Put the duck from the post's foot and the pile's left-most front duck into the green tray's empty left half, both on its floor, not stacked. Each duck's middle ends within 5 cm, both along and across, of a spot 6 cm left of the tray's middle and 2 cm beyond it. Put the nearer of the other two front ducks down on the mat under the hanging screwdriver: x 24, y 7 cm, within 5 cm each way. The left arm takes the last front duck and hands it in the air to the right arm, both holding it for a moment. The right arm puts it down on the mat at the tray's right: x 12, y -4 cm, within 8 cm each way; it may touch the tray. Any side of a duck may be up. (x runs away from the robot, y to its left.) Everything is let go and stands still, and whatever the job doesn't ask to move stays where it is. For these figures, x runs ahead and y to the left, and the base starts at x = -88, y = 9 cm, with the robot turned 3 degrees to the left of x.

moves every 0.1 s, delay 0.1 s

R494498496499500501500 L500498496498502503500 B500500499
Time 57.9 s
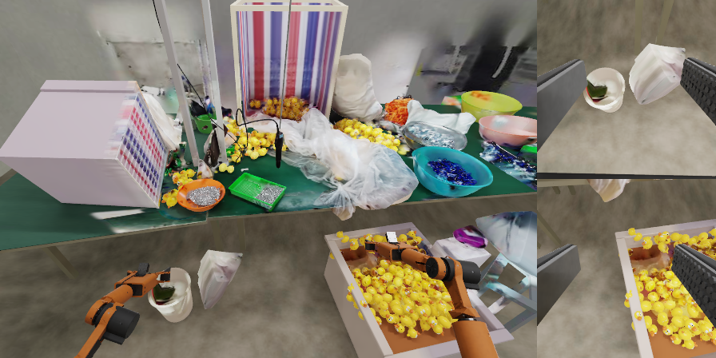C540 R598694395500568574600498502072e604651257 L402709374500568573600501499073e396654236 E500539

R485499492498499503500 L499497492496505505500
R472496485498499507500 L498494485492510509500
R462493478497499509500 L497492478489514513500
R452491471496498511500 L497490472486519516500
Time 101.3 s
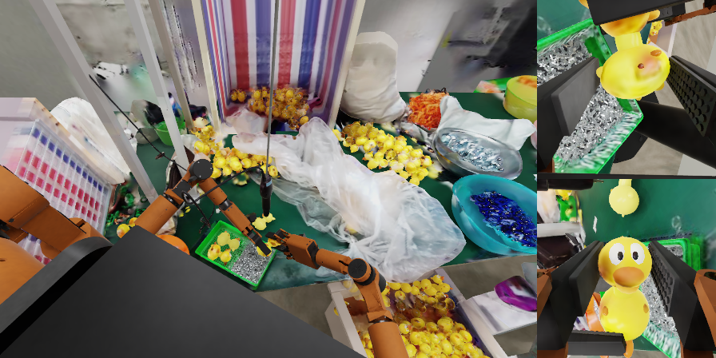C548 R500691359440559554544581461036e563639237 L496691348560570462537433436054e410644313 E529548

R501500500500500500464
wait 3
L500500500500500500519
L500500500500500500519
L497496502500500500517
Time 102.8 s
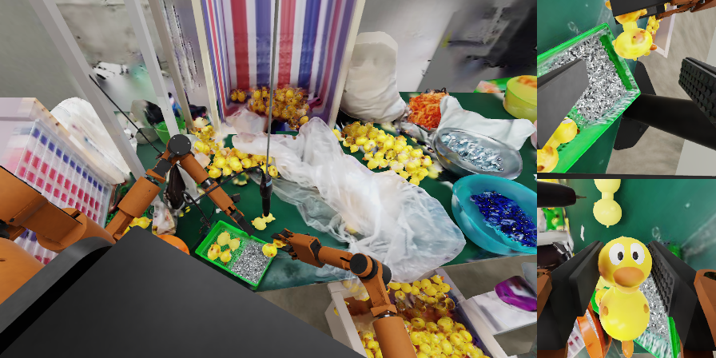C548 R507694359447567552548574453036e568638241 L484676356560570461536433435071e403640322 E529548

R541507505489508486490e522488524
R536514505492506488490
R529520505494504491490
R518524502496502495490
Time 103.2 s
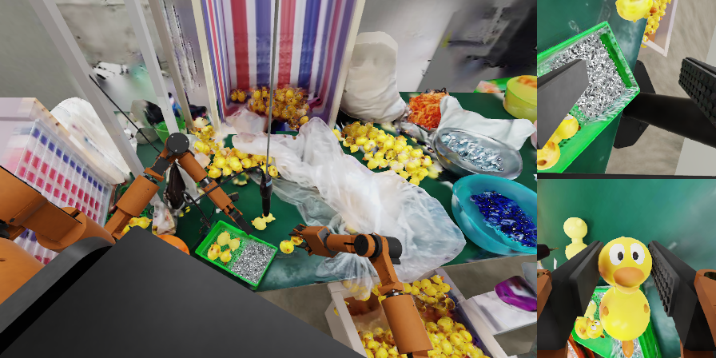C548 R523698362465581547554558439036e573634248 L483675356560570461536433435071e402639322 E529548

R510523502
R507519501
R505515500
R503507501e510500501
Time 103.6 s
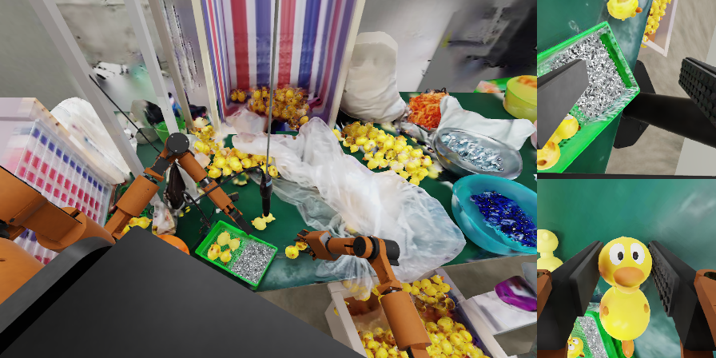C548 R527707362467583545555555438036e573633250 L483675356560570461536433435071e402639322 E529548

R502501501e510500501
R502500501
R502501501
R502500501
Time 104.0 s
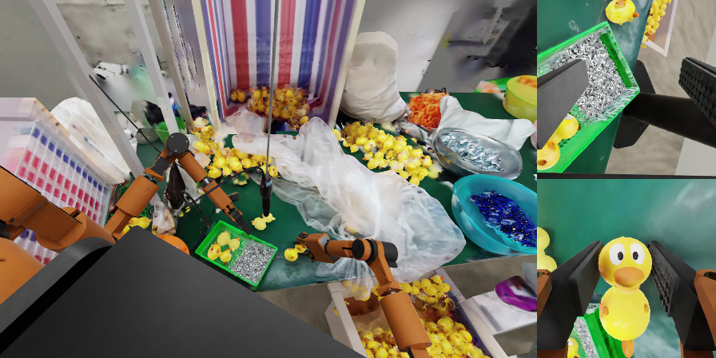C548 R526709361467584544556555438036e574633250 L483675356560570461537433435071e402639322 E529548

R502500501
hold
hold
hold
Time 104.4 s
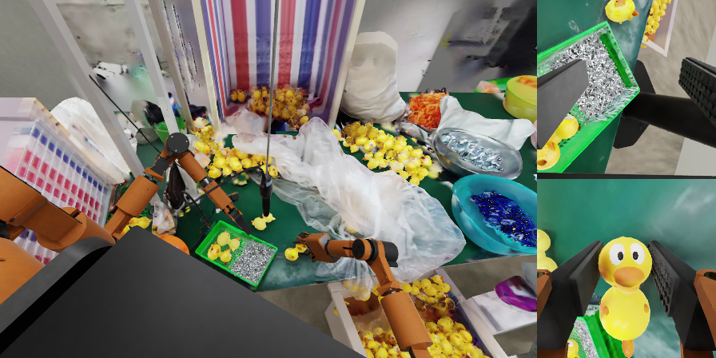C548 R526709362467583544555555437036e575633251 L483675356560570461537433435071e402639322 E529548

hold
R500500500500501500536
R501500500500501500536
R502494497500500500533
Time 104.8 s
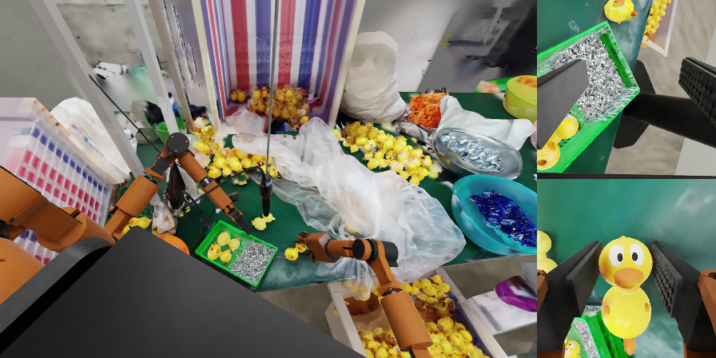C548 R526709362468583545555555437048e575633250 L483675356560570461537433435071e402639322 E529548

R504489494500500500514
R509478488
R513469482
R516467480e523508486
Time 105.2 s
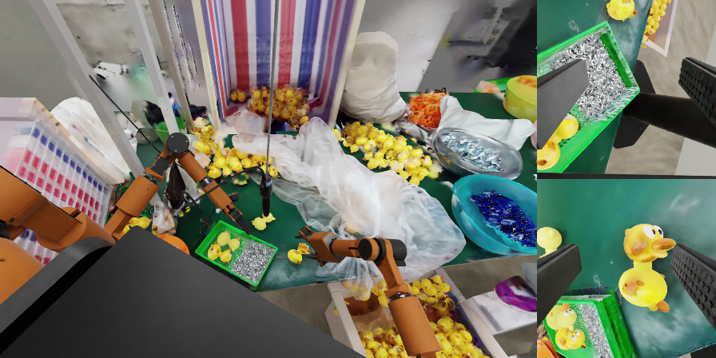C548 R529701359468583545555555438070e579635247 L483675356560570461537433435071e402639322 E529548

R516466480e523506489
R512476486
R507486492
R503494496
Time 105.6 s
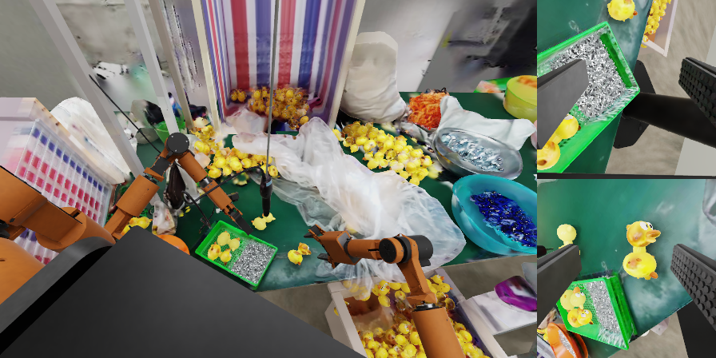C548 R534688352468583545556555438070e586637243 L483675356560570461537433435071e402639322 E529548

hold
hold
hold
hold
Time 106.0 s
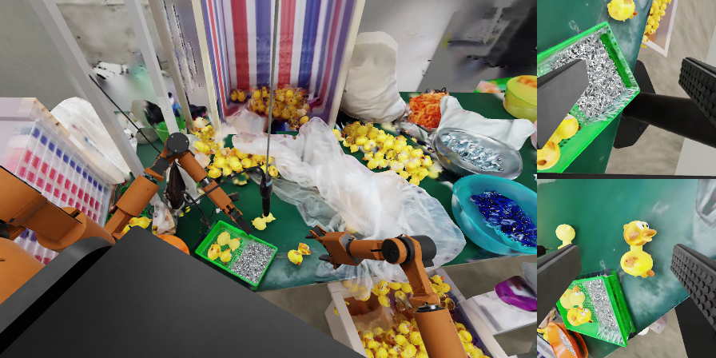C548 R535688351468583545555555438070e586638243 L483675356560570461537433435071e402639322 E529548

hold
hold
hold
hold
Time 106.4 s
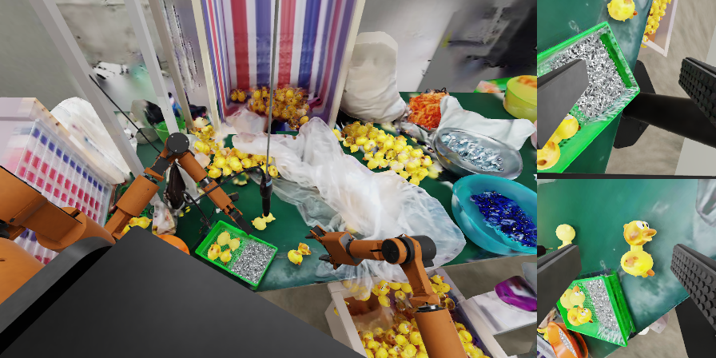C548 R535688351468583545555555437070e586638243 L483675356560570461537433435071e402639322 E529548

hold
hold
hold
hold
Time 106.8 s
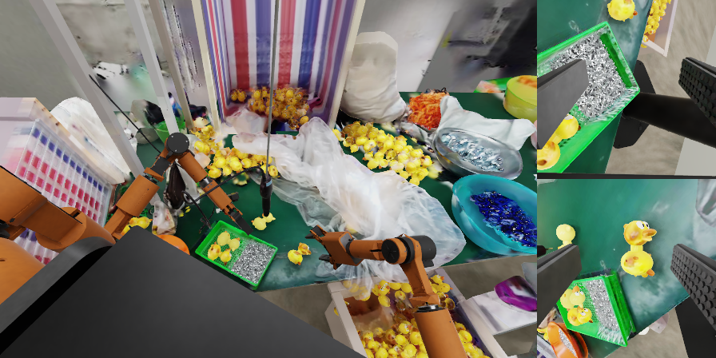C548 R535688351468583545555555437070e586638243 L483675356560570461537433435071e402639322 E529548

hold
hold
hold
hold
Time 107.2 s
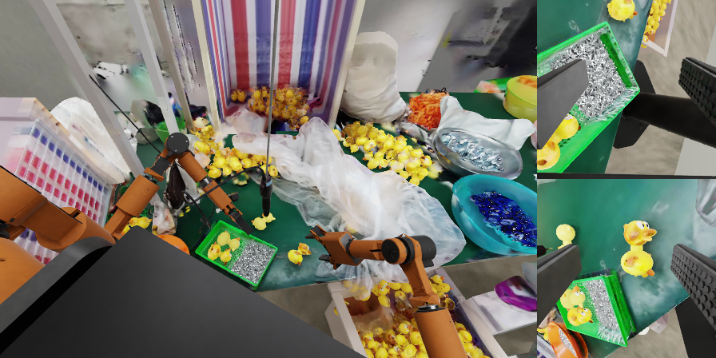C548 R535688351468583545555555437070e586638243 L483675356560570461537433435071e402639322 E529548

done
